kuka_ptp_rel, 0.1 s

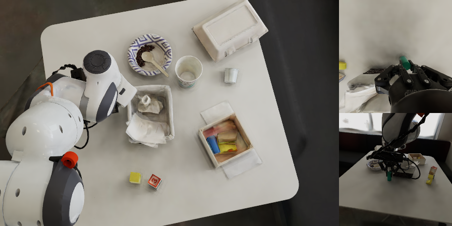R joints 16 27 -10 -125 9 152 65, 555 51 46, 0 0 -100, 92 40 0, 29. Camera 249 -211 1311, 23 6 -97, 25 -97 0

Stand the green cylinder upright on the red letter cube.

PTP_REL {A1 0.32, A2 -1.24, A3 -0.32, A4 -0.96, A5 -0.26, A6 -0.23, A7 0.17}
GRIP(16.1)
